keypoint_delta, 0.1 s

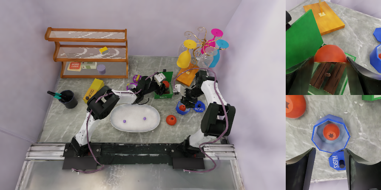R 317 875 438, -37 93 5, 14 0 99, 52. L 185 860 558, 86 12 50, 51 -3 -86, 57. Camera 976, 4 87 48, 100 -5 0

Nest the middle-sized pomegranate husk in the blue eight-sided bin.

R500500500501500504499500496 L494515497496457509510455489
